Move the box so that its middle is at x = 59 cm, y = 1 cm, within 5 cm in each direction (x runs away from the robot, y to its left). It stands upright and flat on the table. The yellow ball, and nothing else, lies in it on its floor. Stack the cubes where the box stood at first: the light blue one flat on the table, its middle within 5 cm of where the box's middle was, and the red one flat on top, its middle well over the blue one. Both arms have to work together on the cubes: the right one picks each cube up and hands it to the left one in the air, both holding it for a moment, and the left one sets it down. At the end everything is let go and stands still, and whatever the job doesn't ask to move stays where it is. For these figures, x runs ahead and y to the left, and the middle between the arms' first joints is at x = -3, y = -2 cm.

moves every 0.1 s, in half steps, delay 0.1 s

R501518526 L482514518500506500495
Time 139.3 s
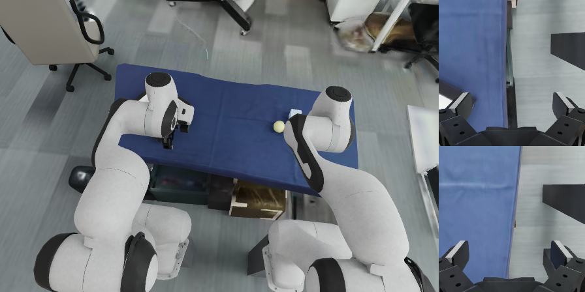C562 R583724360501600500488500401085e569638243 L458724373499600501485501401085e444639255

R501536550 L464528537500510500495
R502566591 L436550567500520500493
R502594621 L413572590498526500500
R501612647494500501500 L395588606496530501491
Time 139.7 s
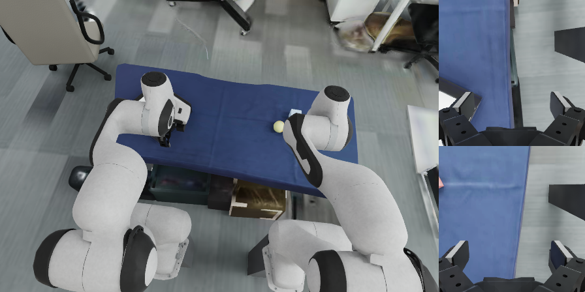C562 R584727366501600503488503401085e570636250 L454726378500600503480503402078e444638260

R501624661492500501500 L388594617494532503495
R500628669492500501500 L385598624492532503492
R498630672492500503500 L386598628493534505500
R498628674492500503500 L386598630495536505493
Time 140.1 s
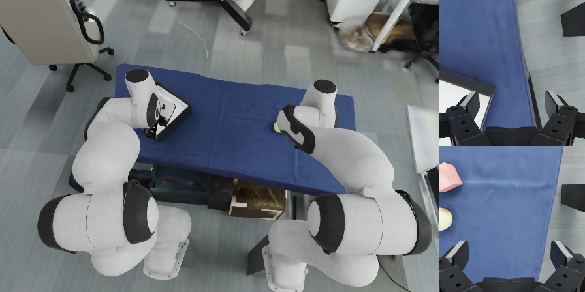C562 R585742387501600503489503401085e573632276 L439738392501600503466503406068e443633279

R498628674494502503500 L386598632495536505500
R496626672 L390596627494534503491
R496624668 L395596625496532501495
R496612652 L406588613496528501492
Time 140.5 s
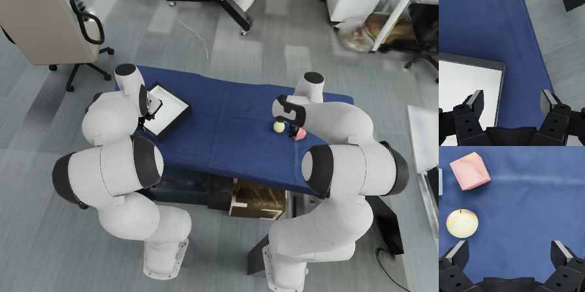C562 R585758409501600501490501401085e575636305 L423750408500600501451501413059e443632304

R496602638 L416580602498526500500
R497582613 L432566585498522500493
R496568595 L447552571500518500500
R496546565 L466536549500512500500
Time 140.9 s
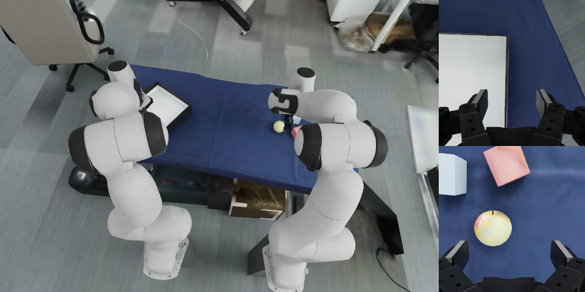C562 R586771426500600500490500401085e577646325 L411760421500600500441500420050e443637322

R495528541 L480524533500506500500
R495518523 L491516521
R494510513 L496510515
R493510509 L497510510
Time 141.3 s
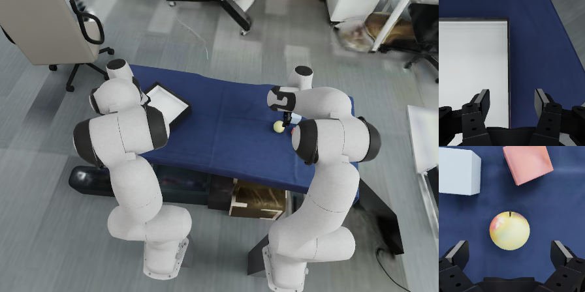C562 R586775431500600500490500401085e578651330 L408762425499600499438499421048e443640328

R493510507 L497510508
R493512505 L497510506
R493512505 L497512506
R493512505 L497512506
R493512505 L497512506
R493512505 L497512506
R495512505 L497512506
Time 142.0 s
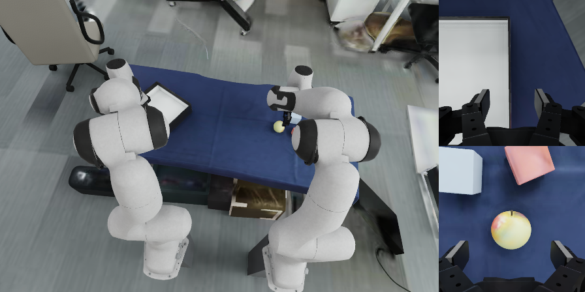C562 R586775432500600501489501401085e578651330 L408762425499600499438499421048e443640328

R497510504 L497510506
R498506502 L499508506
L501504506
L501500504
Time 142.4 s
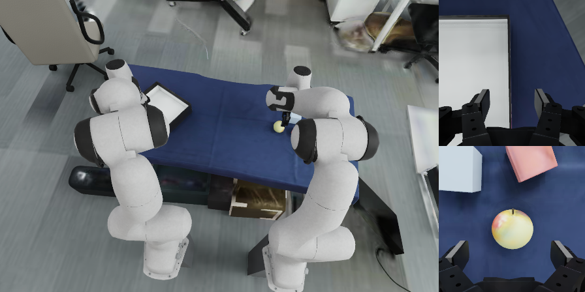C562 R585776433500600500489500401085e577652332 L408764425500600499438499422048e443641329

L500498502
R500496498
R500496498
R499498496
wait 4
R500518498 L491522509
R498538500 L482546518
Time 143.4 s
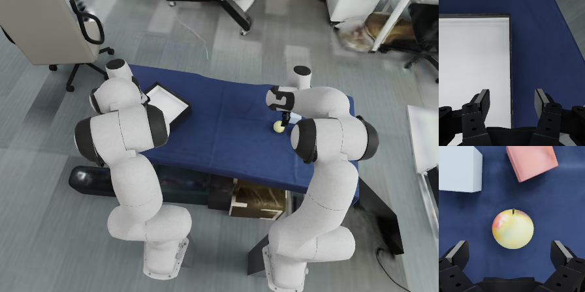C562 R585776433500600500489500401085e578652332 L408764426500600499438500422048e443642331

R498562500 L471578528
R499578504 L466602535
R501582510 L472612532498498502500
R502578512 L479610527
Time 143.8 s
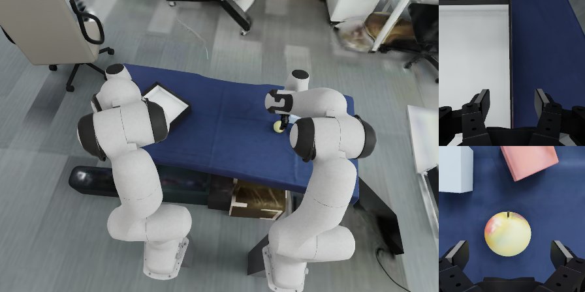C562 R585782431500600498488498401085e578654334 L405771428501600500438501422048e442644335

R502566516506498499500 L489596522
R502554516506498499500 L494578517
R502542518506498499500 L496558515
R502534518506498499500 L496542513
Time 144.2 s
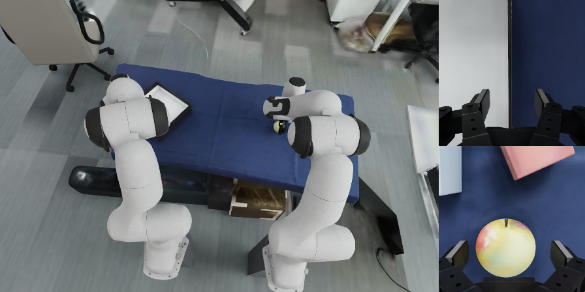C562 R584793431499600497488497401085e578659339 L403788430500600499439500421048e440653346

R502522516508498499460 L495524511500500500460
R502514516508498499460 L497512510502500500460
R504506514506498499460 L497504508502500500460
R504504514506498499460 L499502508500502500466
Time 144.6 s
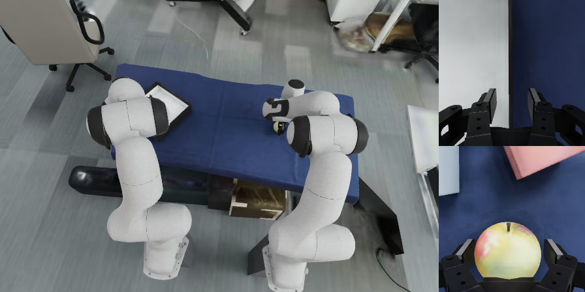C562 R584797431499600497488497401066e578661341 L403792430500600499439500421029e440655348

R504502512506498499460 L499502506500502500475
R504504512506498499460 L499502506500502500485
R503478510506498499460 L504472503500500500495
R503450510506498499460 L508442503
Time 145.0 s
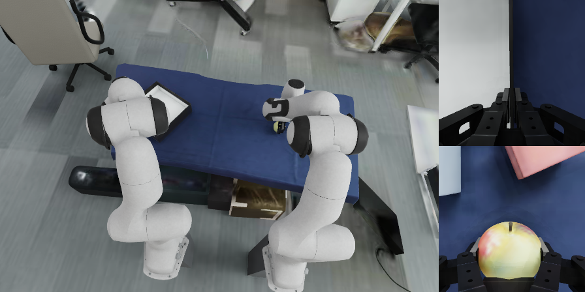C562 R584796432499600498488497401050e578661341 L402792431500600500439500421004e440655348

R503412508506498499460 L558436492500492500500
R502378502 L606434480498486500496
R501366496 L654448462496480501496
R501368490 L681462446494476501496
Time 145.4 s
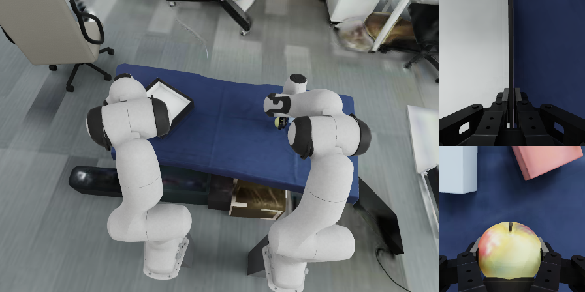C562 R585787434500600500488500401050e578658337 L409787433501600502441502419004e442652345

R500394488 L687474435496474503496
R500418484 L679478434496472503496
R500454484 L671478437501470504496
R500478484 L666478442501470504496
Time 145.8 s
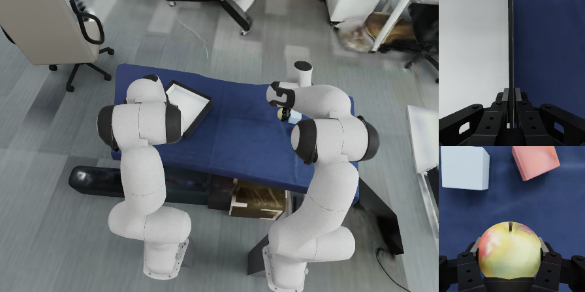C562 R585772435500600500489500401050e577651331 L435786428502600499449500414004e451648340

R500492486 L664478444503470506496
R500496486 L664478446503472506496
R500496486 L665478448503472504496
R500496488 L665480450503472504496
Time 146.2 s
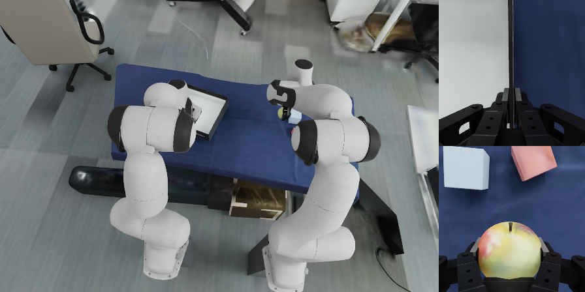C562 R585769434500600500489500401050e577650330 L466785420502600498463499407004e460645335

R500496488 L661480453503470504496
R500496488 L660482455505470505496
R500496488 L650484460505472505496
R500496488 L641484466504474503496
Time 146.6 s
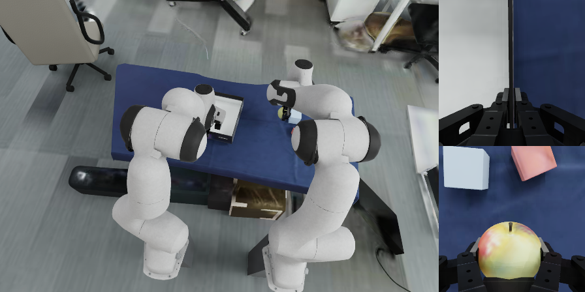C562 R585769434500600500489500401050e577650330 L493785413502600498475498403004e467644331

R500496488 L622488476504476503496
R501494490 L607494484503478504496
R501494492 L576516494503484506496
R501494496 L552536499503488506496
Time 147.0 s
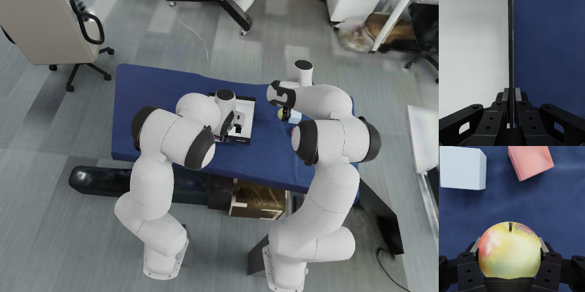C562 R585770433500600500489500401050e577650329 L513784407503600499485499401004e473645329

R501494496 L525546505503492506496
R502494498 L511546511503494506496
R502496498 L504530514503494506496
R502496498 L506514513503496504496
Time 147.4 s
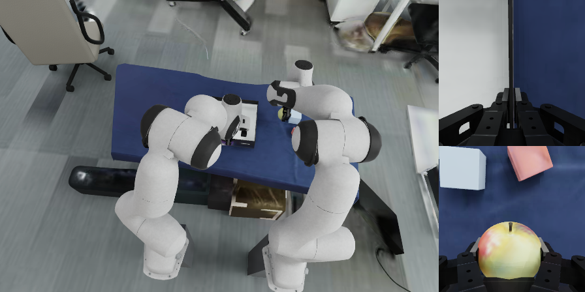C562 R585769433500600500489500401050e577650329 L517790406502600498487499401004e477648332

R502496498 L508502511503496504496
R502496498 L505498509503496504496
R502496498 L505498507
R502496498 L503498508
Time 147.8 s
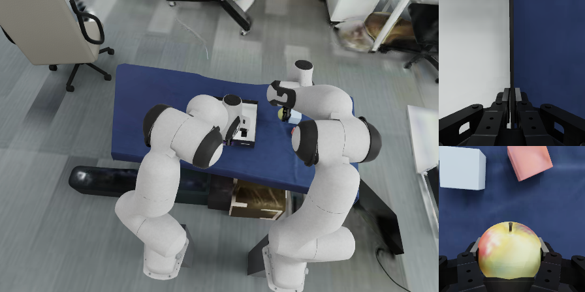C562 R585769433500600500489500401050e577650329 L517791407501600499488499401004e478649333

L503498506
L503498506
L503498506
L503498506
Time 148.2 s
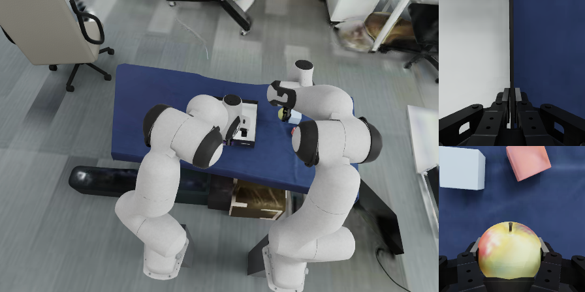C562 R585769433500600500489500401050e577649328 L517791407501600499488499401004e478649333

L503498506
L503500504
hold
R499502504
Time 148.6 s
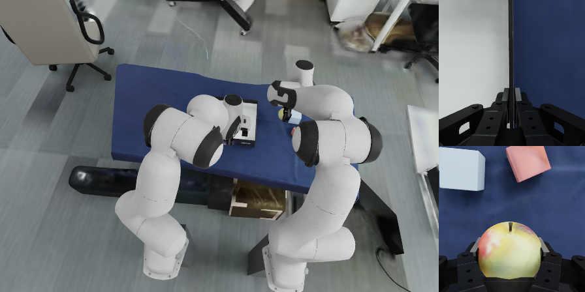C562 R585769432500600500489500401050e577649328 L518791408501600499489499401004e478649333

R499502504
hold
hold
hold
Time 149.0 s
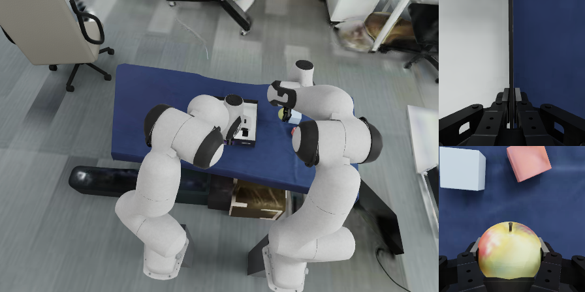C562 R585769433500600500489500401050e577649328 L518791408500600500489500401004e479649333

hold
hold
hold
L498500500500500500536
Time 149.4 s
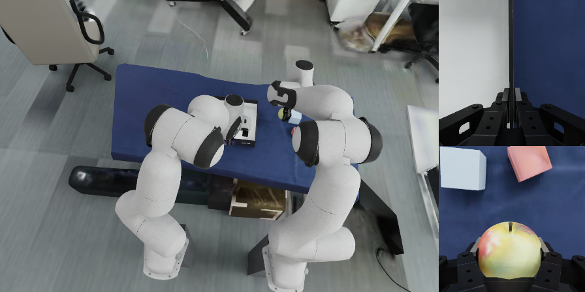C562 R585769433500600500489500401050e577649328 L518791408500600500489500401004e479649333

L498498500500500500536
L498498498500500500533
L500500498500500500524
L496470497500500500514
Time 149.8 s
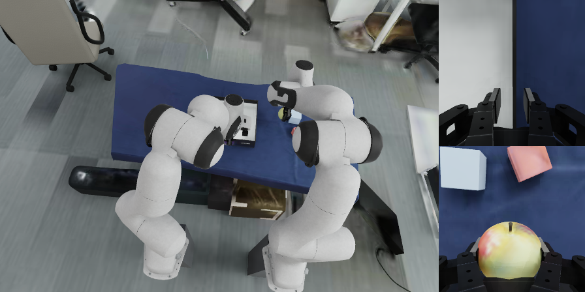C562 R585769433500600500489500401050e577649328 L517791408500600500489500401030e479649333

L491442495500500500505
L487410494497492490500
L485388490495484480500
R468502504 L478388489492470467500
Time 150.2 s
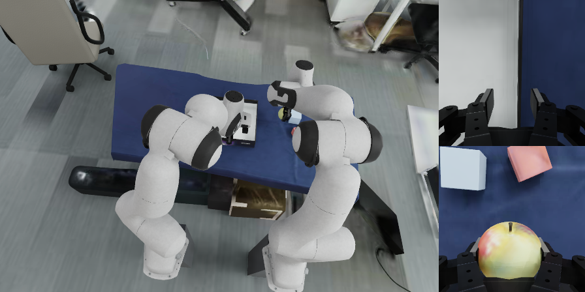C562 R585769433500600500489500401050e577649328 L517785410501600501491501400040e476647331

R439502508 L469398482488460455500
R391502514 L457416477483456448500
R355502519 L448428474481456446500
R332500524 L442438475479456446505
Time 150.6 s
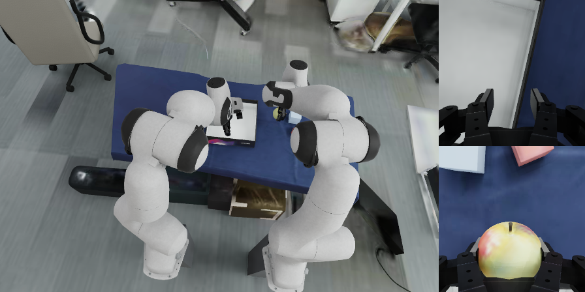C562 R575769433499600500491500400050e575649329 L513771412521598497514494401040e467641325

R324500529 L443442479479458446505
R327506533499504496490 L443446481477460447510
R335512534497504494490 L441450483475460447507
R363540532497504492490 L438456488471462447510
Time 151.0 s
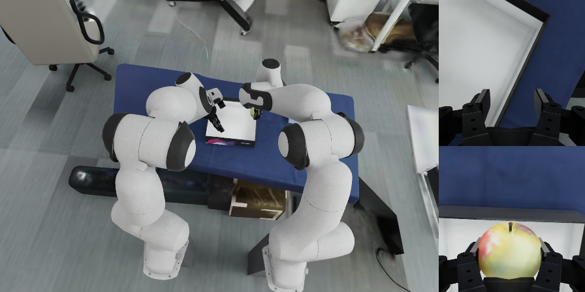C562 R547769436497600502491501400050e567651331 L504763413546589493535475410050e459638323

R389568531495504493490 L436460492469462446506
R437594524495504491490 L439460498467464446511
R473610524497504490490 L441462510467464446507
R497604525499504492490 L447464523465466446510
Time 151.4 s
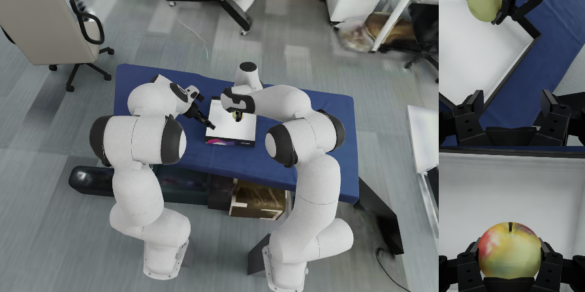C562 R528778437496600500491499400050e560658337 L493757411568573490544449426063e453638324

R507594523501504492490 L450468535461468447506
R509568523503504492490 L460468550455470447510
R507550521503504492490 L468468563453472448506
R505526522503502492490 L488472576451476448511
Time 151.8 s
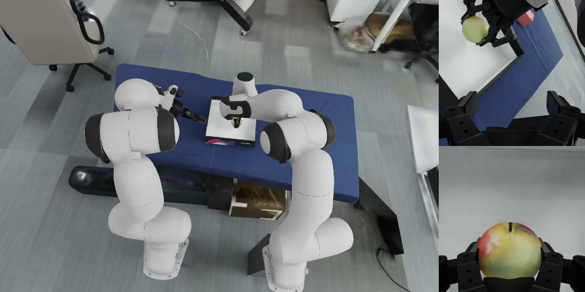C562 R528792437497600498490498401050e559666343 L484752414585551489539424447075e448642331

R505510520503502492490 L503474586451478448507
R505500520503502492490 L520480588451482450506
R504496518503502492490 L530482589451486450500
R504498516503502492490 L531482581456490455500
